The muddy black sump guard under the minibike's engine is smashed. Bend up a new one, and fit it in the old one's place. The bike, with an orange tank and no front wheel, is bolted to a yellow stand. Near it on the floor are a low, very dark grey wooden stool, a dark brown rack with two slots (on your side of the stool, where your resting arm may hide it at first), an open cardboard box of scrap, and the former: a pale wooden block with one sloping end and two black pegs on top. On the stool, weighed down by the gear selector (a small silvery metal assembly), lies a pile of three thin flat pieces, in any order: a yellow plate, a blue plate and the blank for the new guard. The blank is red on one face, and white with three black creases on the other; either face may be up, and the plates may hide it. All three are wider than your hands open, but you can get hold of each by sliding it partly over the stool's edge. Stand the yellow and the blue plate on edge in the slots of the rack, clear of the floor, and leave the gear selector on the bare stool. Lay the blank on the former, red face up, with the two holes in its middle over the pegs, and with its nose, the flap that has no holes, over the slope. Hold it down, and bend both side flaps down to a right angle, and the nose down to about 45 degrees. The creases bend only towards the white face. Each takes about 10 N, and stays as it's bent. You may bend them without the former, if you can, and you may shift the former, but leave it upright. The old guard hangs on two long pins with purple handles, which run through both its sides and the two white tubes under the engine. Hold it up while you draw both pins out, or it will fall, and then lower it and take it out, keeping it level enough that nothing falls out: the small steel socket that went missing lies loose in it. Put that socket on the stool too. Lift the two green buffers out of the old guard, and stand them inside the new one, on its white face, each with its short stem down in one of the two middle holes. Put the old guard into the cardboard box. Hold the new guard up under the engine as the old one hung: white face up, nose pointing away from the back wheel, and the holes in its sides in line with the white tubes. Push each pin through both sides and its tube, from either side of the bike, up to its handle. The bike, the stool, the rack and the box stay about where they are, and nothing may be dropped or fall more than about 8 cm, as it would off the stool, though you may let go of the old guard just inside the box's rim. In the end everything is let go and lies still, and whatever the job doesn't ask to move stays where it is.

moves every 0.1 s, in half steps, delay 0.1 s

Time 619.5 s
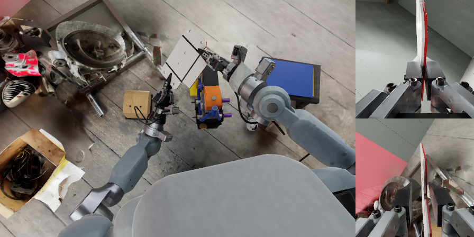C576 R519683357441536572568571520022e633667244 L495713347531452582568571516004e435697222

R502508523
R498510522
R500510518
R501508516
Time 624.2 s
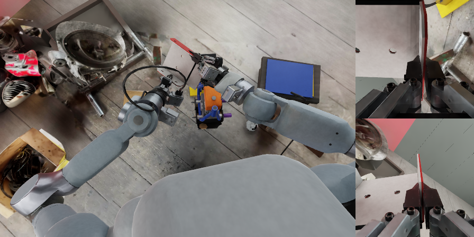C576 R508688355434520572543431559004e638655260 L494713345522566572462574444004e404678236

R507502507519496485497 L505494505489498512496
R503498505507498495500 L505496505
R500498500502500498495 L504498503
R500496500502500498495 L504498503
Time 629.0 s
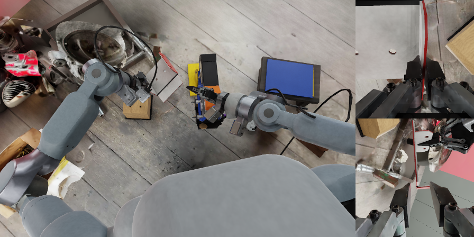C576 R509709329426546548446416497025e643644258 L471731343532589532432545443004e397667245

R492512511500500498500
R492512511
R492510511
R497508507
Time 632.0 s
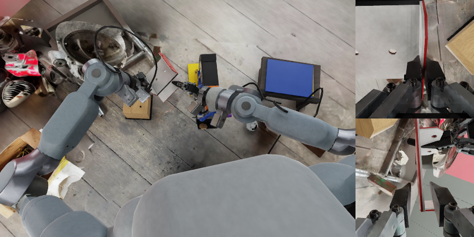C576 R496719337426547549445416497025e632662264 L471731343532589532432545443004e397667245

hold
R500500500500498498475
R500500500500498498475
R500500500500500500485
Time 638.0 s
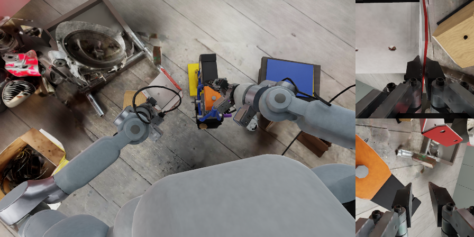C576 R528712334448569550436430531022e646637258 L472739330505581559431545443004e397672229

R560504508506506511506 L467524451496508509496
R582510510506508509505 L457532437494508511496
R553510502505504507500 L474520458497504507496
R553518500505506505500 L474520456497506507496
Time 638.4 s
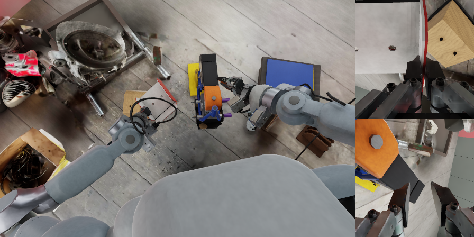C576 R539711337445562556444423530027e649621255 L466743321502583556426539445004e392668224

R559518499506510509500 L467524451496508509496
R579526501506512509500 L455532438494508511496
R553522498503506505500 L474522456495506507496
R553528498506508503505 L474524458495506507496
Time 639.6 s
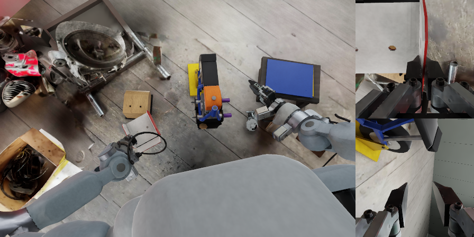C576 R570724339451541577464410525032e650617254 L447760296493587549413519455004e385657211

R550540495509516504506 L470554478493510513496
R561556490507518505505 L465568471491510515496
R540538494506512503500e498542477 L475544481494506509496
R540540494506512503500e497546473 L484548489495506507496
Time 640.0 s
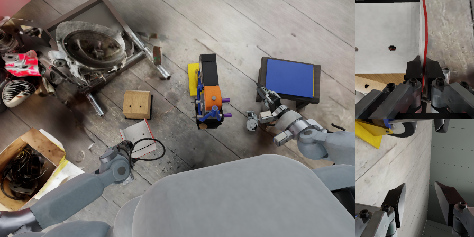C576 R579731339458534584470407522038e649626251 L441769292489588546409509460004e386659212

R550542495509516504500 L484558497496508509496
R563556492509520504500 L480572496495508513496
R540536494506512503500 L484544497497504507496e518526501
R540536494504512503506 L490540498
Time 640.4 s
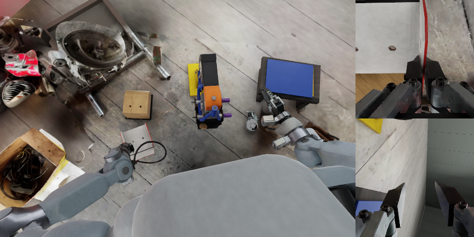C576 R587739338466527590475405519038e648637246 L439780291486588544406503465004e389664213

R548540495507516505506 L492546500500500502496
R557554491509520506500 L494560497
R538536493506512503500 L495538495
R542534494504512503500 L493528493
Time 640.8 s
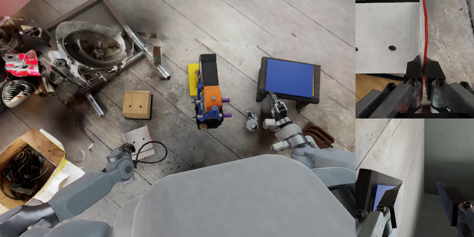C576 R596747337475521594481403517043e644647241 L438789291485589544406502465004e392668214

R552538496507516505500 L496526497
R559552491509520506500 L499532496
R540534496506512503500 L497520495
R541532498504512503507 L495508495
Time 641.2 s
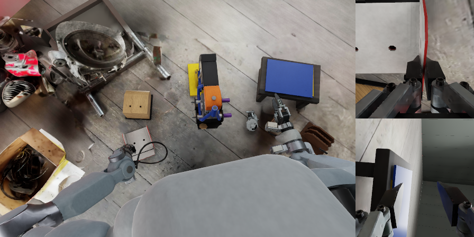C576 R604754336484516597486402514043e640657237 L438793291485589544406501465004e394670214

R551534498507518507507
R553546492507520507505e459558472
R538532495503512505500
R537522497504510503500
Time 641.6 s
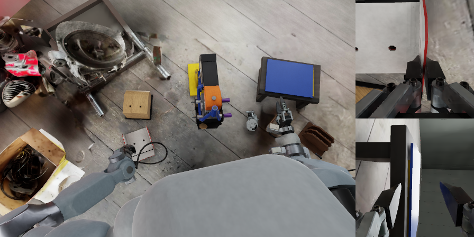C576 R613762335495512599493401512050e633667233 L438794291485589544406501465004e394671214

R535520497504510503500
R529522496501510504500
R525516499501508504500
R520512500504506503500
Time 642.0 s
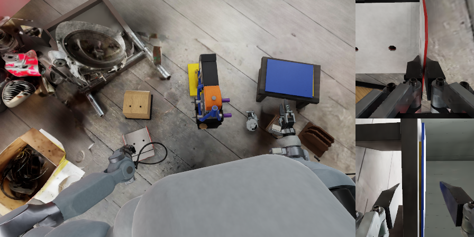C576 R618766335500511599495401511050e630671232 L438794291485589544406501465004e394671214

R515510499
R515508499502504502500
R515508499502504502500
R512508500502504502500
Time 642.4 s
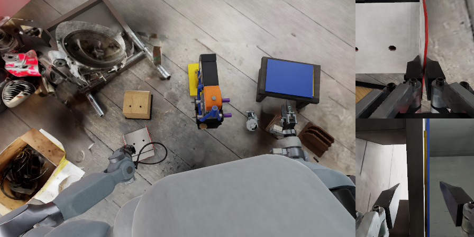C576 R621768334503509600497400509050e627674232 L438794291485589544406501465004e394671214

R512508500502504502500
R508504500
hold
hold
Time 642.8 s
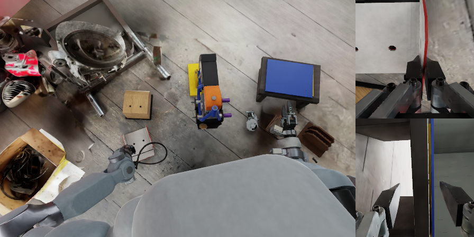C576 R623769334505509600498400509050e626676232 L438794291485589544406501465004e394671214

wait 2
R506498532 L500502500
R513498560
R514496574 L502504500
R514498574 L502502500500500502519
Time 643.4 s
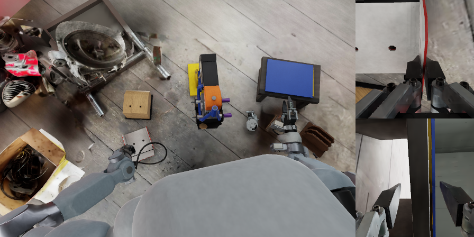C576 R625769343505509600499400509050e624677237 L437794291485588544406501465004e394671214

R514500574 L504502501500500502519
R515500568 L506500501500500500516
R511504549 L511474488498500498505
R506510534 L513446476
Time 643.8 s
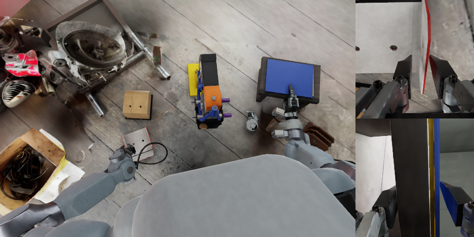C576 R627769355505508600499400508050e621679243 L437794290484588544406500465021e394670214

R502510519 L512452478
R502512509 L535458488500496488500
R502516502 L551456492500490480500
R500514502 L544462496501494484500
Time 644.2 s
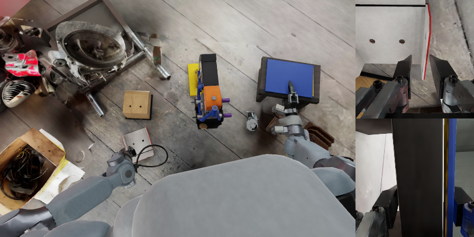C576 R628771359505508600499400508050e618682246 L441785287487590543407505463021e390666211

R500512500 L552472506500492480500
R499510496 L564480508498486471500
R497510495 L544484513500490480500
R496510481 L545484511500490480500
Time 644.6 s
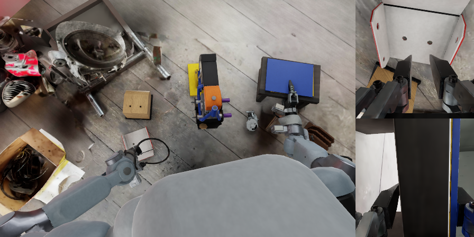C576 R628771359505507600499400507051e617683247 L451780287498591542412518456021e390665210

R492510468 L563482510499488471500
R494510470 L547486511500492480500
R496510469 L547486511500490480500
R495510462 L563482512498486471500
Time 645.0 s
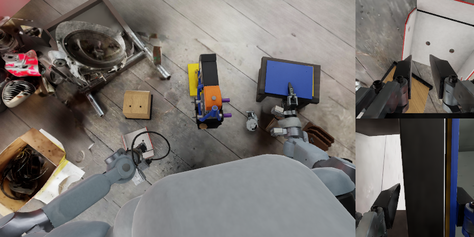C576 R627771356505507600499400507051e618682245 L460777289509591541419531450021e390666209

R496510469 L547486509500492480500
R496510469 L545486511500492480500e513514486
R495510462 L561482510498486471500e516518483
R496510469 L545486509500490480500
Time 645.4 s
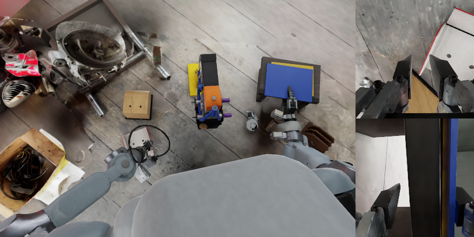C576 R626771351505507600499400507051e620681242 L473774291524588542432546442021e392668207

R496510469 L543488510500490480500
R495510462 L561484510498486471500
R496510469 L545488509500492482500
R499510484 L543488508500492482500
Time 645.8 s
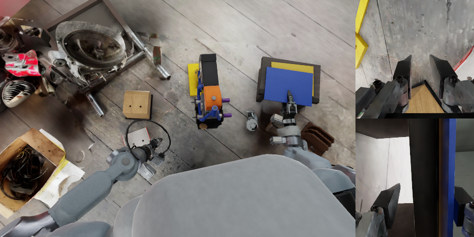C576 R625771347505507600499400507051e621680240 L481771292533584543443554438021e394670206

R500510490 L559482512498486471500
R500510492 L543488508498490479500
R500498492 L541490508500490482500
R500486492 L559484512499486471500
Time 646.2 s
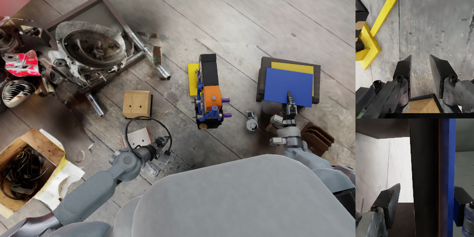C576 R625771346505507600499400507051e621680239 L490768294542579546456561434021e397673205

R500488492 L548488505498492479500
R501494496 L542490506498492481500
L558482513498486471500
R503502496 L547488507498490479500
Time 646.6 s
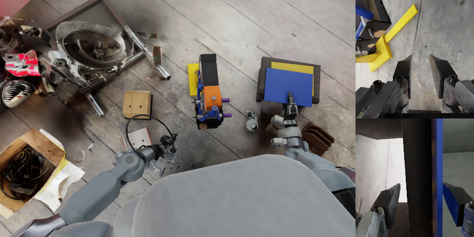C576 R625769345505508600499400508051e624678238 L500765296551571549473567431021e400676203

L538494503499492484500
L541488508500490480500
L548488505498492477500
L526494503498496487500
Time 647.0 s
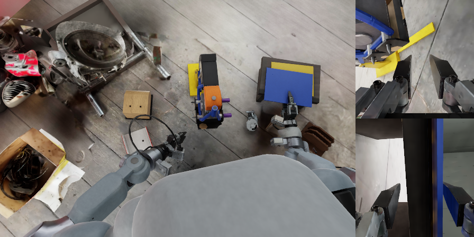C576 R625769345505508600499400508051e624678238 L509762298557563552487570429021e405680201

L520496504498496491500e520512490
L524494505498494489500e521514488
L526492505498494487500
L520494504500496490500
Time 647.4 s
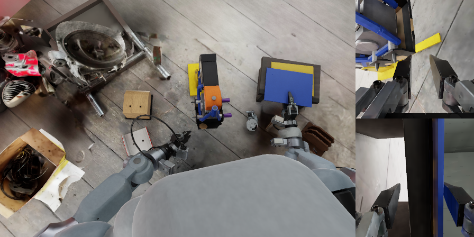C576 R625770345505508600499400508051e624678238 L514761299560559554495570428021e409682199

L518496503500498492500
L518496501500498492500
L516496503499496494500
L516496503499496494500
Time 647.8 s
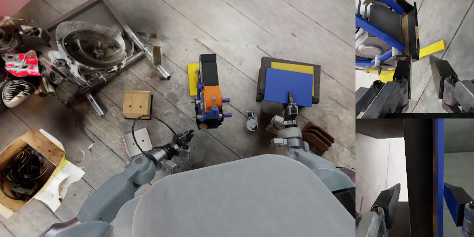C576 R625770345505508600499400509051e624678238 L517760299562556555500570428021e411684199

L514496503499498494500
L506498501
hold
hold
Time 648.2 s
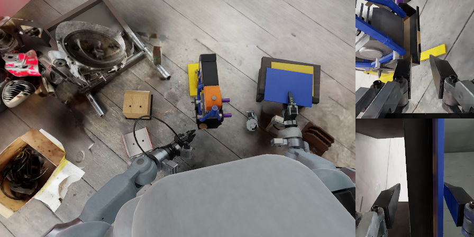C576 R625770345505508600499400509051e624678237 L518760299563555555503569428021e412685199

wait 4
R495498483502498498500
R494496470504496499500
R492500470504496501500
R492500476504496501500
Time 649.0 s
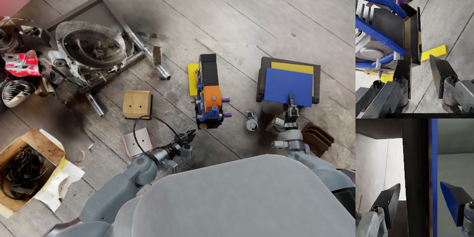C576 R625768342504506600498400506051e624678236 L518760299563554555503569428021e412685199

R492498478506496501500
R494498480504496501500
R493500484502496500500
R495488493504496499480
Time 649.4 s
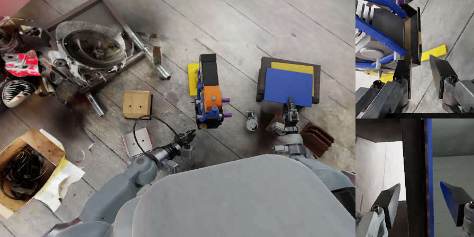C576 R624768338501503600498400503051e623678235 L518760299563554555503569428021e412685199

R498480498506494499480
R500486500504496501460
R500496500502498500465e496502491
R498500500500500500477e494504491
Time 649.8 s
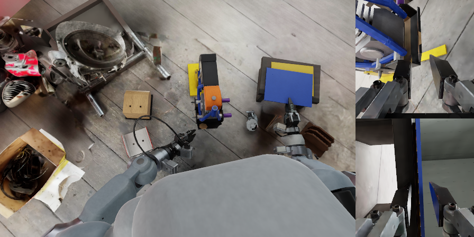C576 R624765338498500600498400500014e624678235 L518760299563554555503569428021e412685199

hold
hold
hold
hold
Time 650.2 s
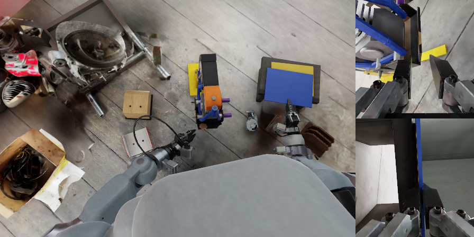C576 R624765338498500600498400500004e624677233 L518760299563554555503569428021e412685199

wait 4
R499474484
R500446467498500502497
R519434445484504509497
R532432431472506517497
R536432421468506518497
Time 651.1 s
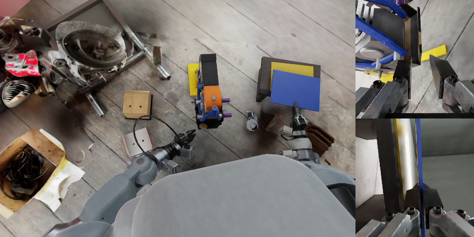C576 R629756330502508600501400508004e635663229 L518760299563554555503569428021e412685199

R534434421468506518497e571338512
R531444425468506520497e553344543
R532450431466508520497
R529458445466508518497
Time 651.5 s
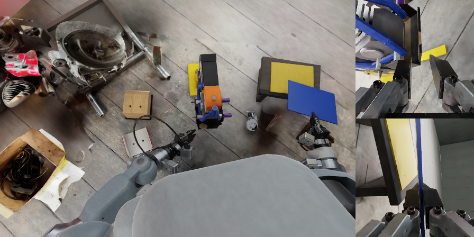C576 R639743315507531595515406530004e648631235 L518760299563554555503569428021e412685199

R524468452466506518497
R525480458464506517497
R526488460464506517497
R527490467464506517497
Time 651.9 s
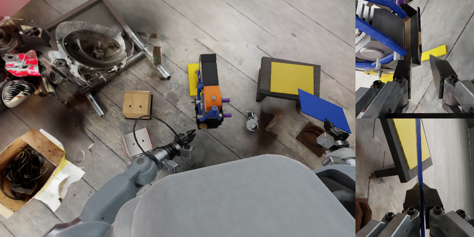C576 R646736306507556583532420551004e644609268 L518760299563554555503569428021e412685199

R532492472464506515497
R530494481467506514497
R531494488466508516497
R529494496466508516497e462448537
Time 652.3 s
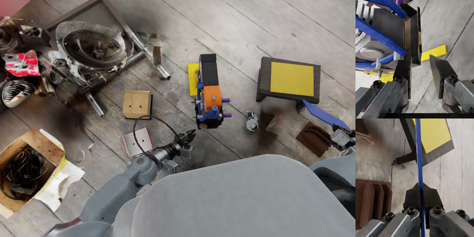C576 R652736301503576565545441567004e634599287 L518760299563554555503569428021e412685199

R533496500469508514497e472448519
R535494507471510515497
R533496508471508515497
R533498510471506515497e499460484
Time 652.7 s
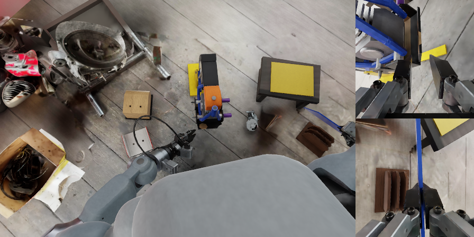C576 R657736299498588547555462574004e628592292 L518760299563554555503569428021e412685199

R535498511471508515497
R536496515473508513497
R530498512477506512497e521484465
R526496515484504509497e532484451
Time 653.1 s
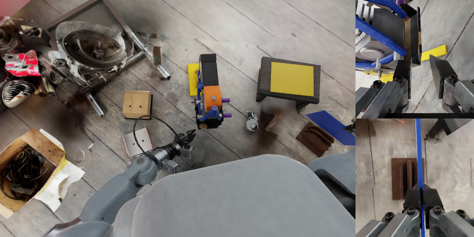C576 R662737298490596526563486576004e628588290 L518760299563554555503569428021e412685199

R515496517495504505497
R513496517495502503497
R513500507486504508497e523502468
R519500506484504507497e528506461
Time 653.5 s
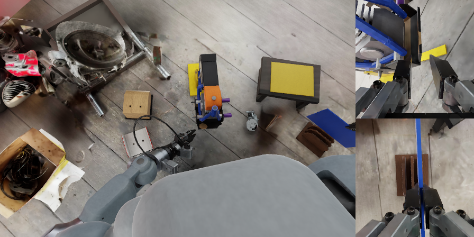C576 R665737298486598517565497575004e632587284 L518760299563554555503569428021e412685199

R519498516488504508497
R513496515495502503497
R510498512
R504500503
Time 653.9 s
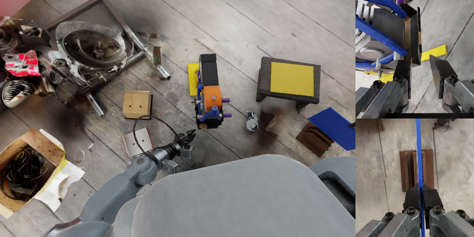C576 R667737300482598510567505574004e636588279 L518760299563554555503569428021e412685199

hold
hold
R504518499
R507536497
R505556497
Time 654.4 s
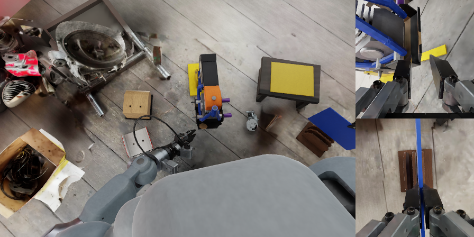C576 R668739300482598510567504574004e637590279 L518760299563554555503569428021e412685199

R504560501
R503542505
R503534507
R503532507
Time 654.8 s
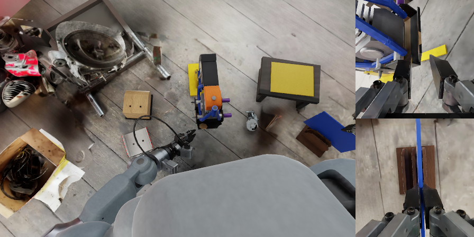C576 R668749299482598510567505574004e642598274 L518760299563554555503569428021e412685199

R500532502
R502526502e516528469
R501520504e516524471
R499516506
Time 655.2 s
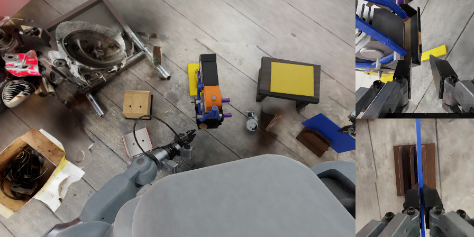C576 R668755298483598509567505574004e645604269 L518760299563554555503569428021e412685199

R498512510
R502514502
R502514500
R502512502
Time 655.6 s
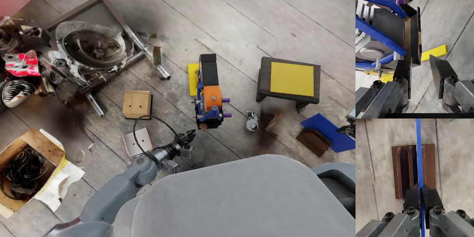C576 R668758299483598510567504574004e646607265 L518760299563554555503569428021e412685199

R500506502
hold
hold
hold
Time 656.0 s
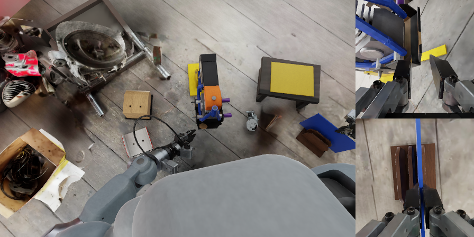C576 R668759299482598510567504574004e647609263 L518760299563554555503569428021e412685199

R500500500500498502517
R500500500500498502517
R502500502500500500514
R500500500500500500505
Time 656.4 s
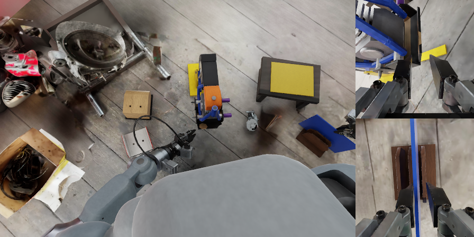C576 R668759300482598510567505575017e647609262 L518760299563554555503569428021e412685199

hold
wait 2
R502456488
R506412479
R494422458500496492500
